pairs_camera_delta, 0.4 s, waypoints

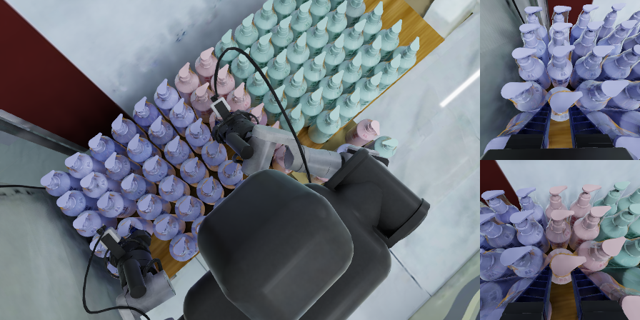R -59 -134 1069, -42 -43 80, 80 -60 10, 34. L -339 210 1013, -45 -41 79, 76 -64 11, 32. Camera 1230, 0 -17 -99

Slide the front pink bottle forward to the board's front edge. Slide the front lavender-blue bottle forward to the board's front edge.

R: position x=+55 y=+63 z=-7 rotation rx=-0.5 ry=-1.0 rz=-8.7 grip=-34 | L: position x=+54 y=+63 z=-8 rotation rx=-0.7 ry=+0.7 rz=-0.1 grip=-32
